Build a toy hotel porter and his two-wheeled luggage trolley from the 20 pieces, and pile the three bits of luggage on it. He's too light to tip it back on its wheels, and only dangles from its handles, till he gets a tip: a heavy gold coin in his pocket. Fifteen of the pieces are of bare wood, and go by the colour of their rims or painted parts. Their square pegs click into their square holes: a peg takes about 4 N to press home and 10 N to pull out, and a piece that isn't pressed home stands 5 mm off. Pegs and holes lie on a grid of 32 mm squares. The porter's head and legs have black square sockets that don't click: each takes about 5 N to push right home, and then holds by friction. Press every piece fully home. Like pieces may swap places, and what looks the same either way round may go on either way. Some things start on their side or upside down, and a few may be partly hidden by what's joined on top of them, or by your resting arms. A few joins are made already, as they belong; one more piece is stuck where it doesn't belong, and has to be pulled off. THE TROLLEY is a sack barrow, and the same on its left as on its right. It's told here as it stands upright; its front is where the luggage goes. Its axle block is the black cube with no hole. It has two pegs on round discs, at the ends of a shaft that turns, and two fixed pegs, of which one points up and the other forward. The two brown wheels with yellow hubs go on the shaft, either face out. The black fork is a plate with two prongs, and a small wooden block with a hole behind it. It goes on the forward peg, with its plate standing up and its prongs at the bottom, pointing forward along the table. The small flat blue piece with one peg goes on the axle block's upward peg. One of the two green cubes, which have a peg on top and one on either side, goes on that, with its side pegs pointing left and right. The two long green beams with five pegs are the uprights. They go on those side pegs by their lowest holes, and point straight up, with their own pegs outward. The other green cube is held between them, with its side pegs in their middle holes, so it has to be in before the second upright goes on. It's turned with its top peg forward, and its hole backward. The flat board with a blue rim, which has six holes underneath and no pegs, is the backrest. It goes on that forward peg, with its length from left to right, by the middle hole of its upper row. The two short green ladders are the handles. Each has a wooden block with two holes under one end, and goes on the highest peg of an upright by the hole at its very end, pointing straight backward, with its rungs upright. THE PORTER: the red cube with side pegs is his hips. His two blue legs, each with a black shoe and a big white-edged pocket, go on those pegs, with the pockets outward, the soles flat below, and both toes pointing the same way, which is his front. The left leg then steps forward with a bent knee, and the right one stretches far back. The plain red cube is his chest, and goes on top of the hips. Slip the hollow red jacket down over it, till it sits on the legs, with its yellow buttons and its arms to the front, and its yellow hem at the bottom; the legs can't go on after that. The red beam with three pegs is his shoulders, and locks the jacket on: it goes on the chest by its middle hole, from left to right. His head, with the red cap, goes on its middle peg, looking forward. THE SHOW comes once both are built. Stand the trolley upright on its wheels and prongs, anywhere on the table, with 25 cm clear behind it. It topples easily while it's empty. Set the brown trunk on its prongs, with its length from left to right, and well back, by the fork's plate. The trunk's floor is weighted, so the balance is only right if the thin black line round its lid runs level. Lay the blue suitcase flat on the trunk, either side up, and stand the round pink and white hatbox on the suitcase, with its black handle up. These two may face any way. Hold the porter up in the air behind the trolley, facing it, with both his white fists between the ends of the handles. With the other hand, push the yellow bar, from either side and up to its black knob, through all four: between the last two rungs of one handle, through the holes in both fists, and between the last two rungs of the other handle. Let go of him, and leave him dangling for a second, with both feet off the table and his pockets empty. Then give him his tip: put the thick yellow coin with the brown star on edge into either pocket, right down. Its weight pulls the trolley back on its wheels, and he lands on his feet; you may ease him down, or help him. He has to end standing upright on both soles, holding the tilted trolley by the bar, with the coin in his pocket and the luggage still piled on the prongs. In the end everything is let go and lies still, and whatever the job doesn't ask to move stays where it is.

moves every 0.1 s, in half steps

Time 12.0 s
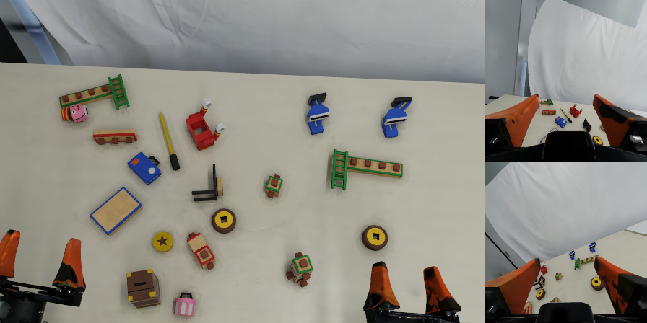C562 R562684299499500600592539501100 L424670308515485598597483483100

R488496507492494498500
R479490513484488497500
R463482524472482494500
R454478531466478492500
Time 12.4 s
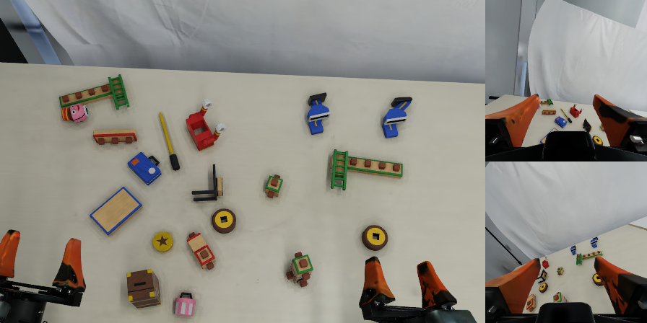C562 R559683301492510599592538503100 L424670308515485598597483483100

R444480537463476488500
R440484543461474486500
R432492546461474484500
R428498548463474482500
